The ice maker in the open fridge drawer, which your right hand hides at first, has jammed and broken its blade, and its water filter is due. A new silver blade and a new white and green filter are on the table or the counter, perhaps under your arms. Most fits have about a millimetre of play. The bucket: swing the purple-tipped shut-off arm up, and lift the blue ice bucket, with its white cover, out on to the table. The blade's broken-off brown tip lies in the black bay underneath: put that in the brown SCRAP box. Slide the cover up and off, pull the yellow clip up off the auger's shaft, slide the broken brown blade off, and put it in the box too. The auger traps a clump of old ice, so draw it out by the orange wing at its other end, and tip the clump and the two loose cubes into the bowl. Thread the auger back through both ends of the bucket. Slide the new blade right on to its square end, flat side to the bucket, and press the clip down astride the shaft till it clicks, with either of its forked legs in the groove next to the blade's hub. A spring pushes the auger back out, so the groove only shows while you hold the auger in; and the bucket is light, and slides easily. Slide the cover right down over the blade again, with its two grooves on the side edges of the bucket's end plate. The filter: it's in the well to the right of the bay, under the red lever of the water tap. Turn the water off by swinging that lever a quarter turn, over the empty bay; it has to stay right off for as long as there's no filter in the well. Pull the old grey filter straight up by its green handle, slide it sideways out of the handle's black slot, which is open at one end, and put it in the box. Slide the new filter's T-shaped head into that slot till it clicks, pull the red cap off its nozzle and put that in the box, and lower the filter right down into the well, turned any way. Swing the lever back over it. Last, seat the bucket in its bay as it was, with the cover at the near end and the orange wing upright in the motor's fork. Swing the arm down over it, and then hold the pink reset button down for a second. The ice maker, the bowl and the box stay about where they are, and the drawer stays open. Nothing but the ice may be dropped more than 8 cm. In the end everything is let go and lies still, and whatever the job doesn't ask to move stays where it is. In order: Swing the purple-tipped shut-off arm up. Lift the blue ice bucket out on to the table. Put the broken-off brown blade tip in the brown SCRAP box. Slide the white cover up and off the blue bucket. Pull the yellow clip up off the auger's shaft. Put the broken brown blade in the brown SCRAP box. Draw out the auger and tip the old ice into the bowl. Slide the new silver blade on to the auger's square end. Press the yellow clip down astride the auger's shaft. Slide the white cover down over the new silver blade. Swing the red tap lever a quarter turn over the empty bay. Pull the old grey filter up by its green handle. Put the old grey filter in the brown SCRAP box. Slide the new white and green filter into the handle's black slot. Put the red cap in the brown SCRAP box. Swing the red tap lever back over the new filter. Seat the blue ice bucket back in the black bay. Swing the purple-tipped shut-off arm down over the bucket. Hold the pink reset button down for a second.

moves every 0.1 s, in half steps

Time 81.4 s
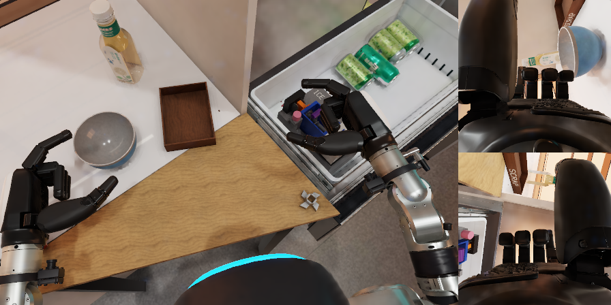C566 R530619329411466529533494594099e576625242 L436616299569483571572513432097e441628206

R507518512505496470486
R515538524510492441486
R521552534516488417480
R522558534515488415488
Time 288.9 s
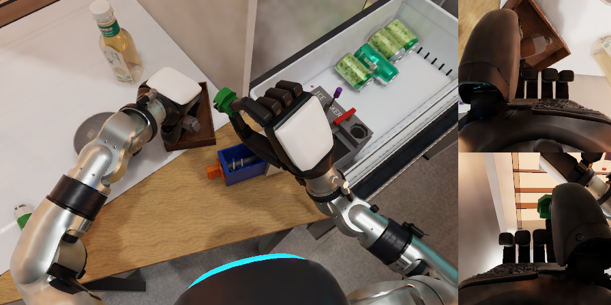C566 R497602315403503525498400502010e574625255 L475642333519597512451520415034e438604261

L499510498500500502512
L499508498
L499508498
L501506496
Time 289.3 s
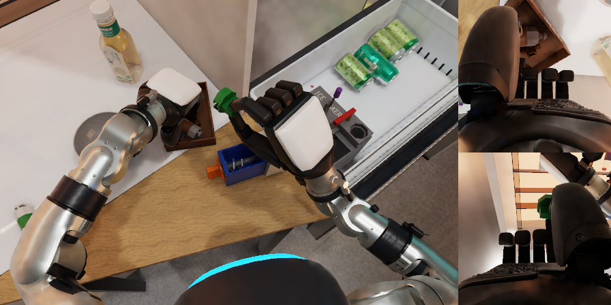C566 R497602315403503525498400502010e574625255 L475642333518598512451520415039e438604261

L500504498
hold
hold
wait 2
L500468500
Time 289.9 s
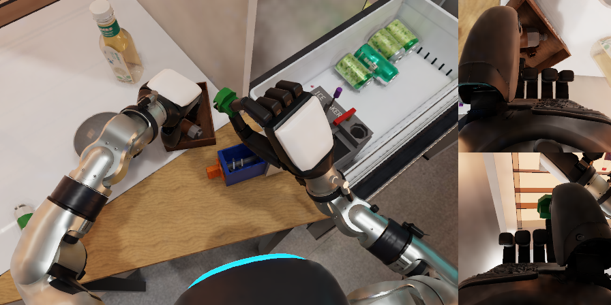C566 R497602315403503525498400502010e574625255 L475642333517598512450519415039e438604261

L500436498
L488428489502486492507
L476438480503472486507
L451460465507448479513
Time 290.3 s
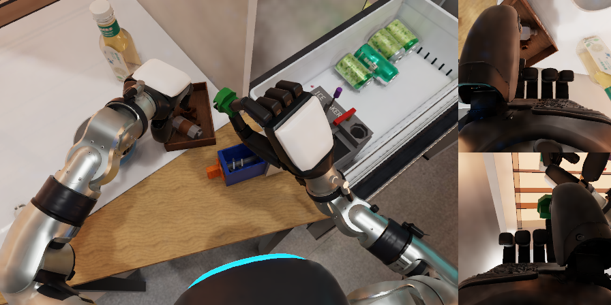C566 R497602315403503525498400502010e574625255 L471633331518597515461521410044e435601258

L435476453509432473511
L419484443512424468515
L415480442514422466512
L403478441517424465515
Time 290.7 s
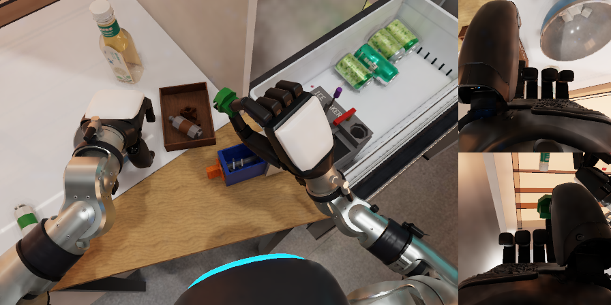C566 R497602315403503525498400502010e574625255 L457633320526593528507527404058e429604246

L395478439517426465512
L385478439516430467515
L384476443516434469512
L382478444515438473514
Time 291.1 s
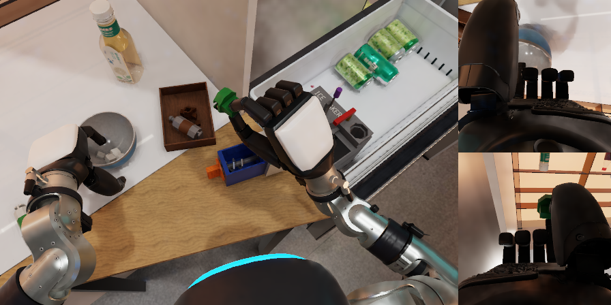C566 R497602315403503525498400502010e574625255 L438634307529586543552524418073e426606232

L382478444514442477511
L383482438509444480509
L382486436506446483506
L384496428500446482505
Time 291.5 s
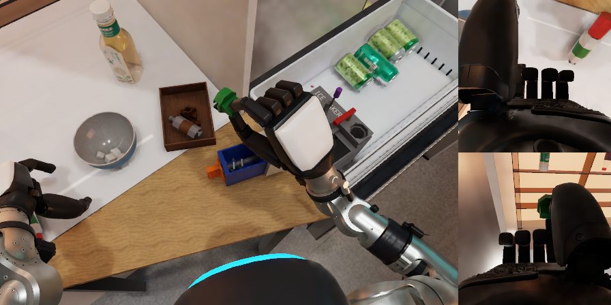C566 R497602315403503525498400502010e574625255 L419635295525581553579515440079e426608220

L387506423494446482500
L391510417490444483500
L394516412486442482500
L429510437488460489500
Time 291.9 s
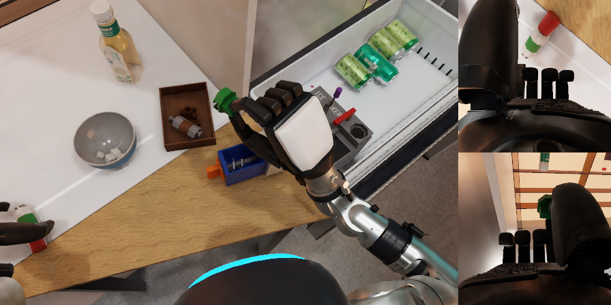C566 R497602315403503525498400502010e574625255 L401638282518582555595501467079e427607215

L463504468493480496500
L490500489
L494502492
L496502493
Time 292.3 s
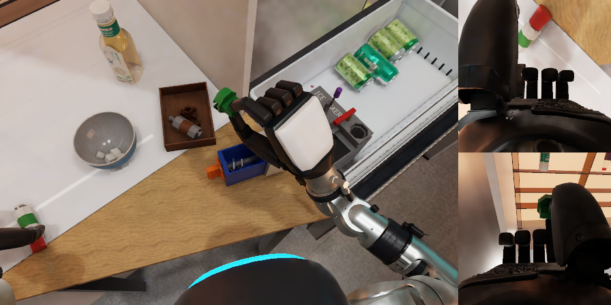C566 R497602315403503525498400502010e574625255 L399638280517582555596499472079e427607215

L496502493
L495502495
L497502497
hold
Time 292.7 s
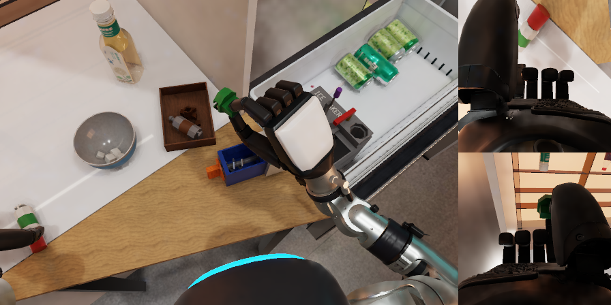C566 R497602315403503525498400502010e574625255 L399638280516583554596499472079e427606215

hold
hold
hold
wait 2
L500524500
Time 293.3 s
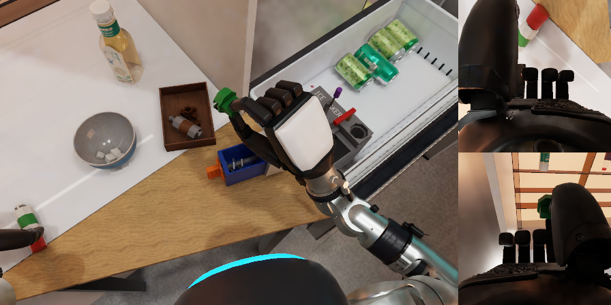C566 R497602315403503525498400502010e574625255 L399638280516583553596499472080e427606215

L500542500
L502542500
L503532503
L503528505
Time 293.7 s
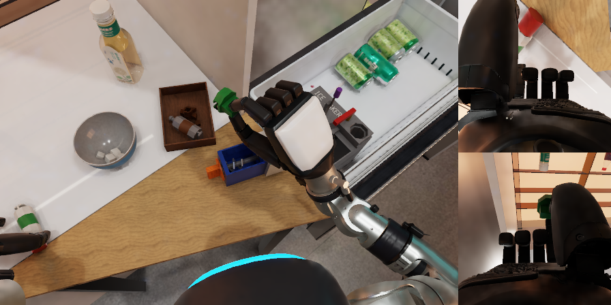C566 R497602315403503525498400502010e574625255 L398645279515583553596499473080e428610214

L503522505
L503516505496510501500
L503512505491518502500
L504508507489522503495
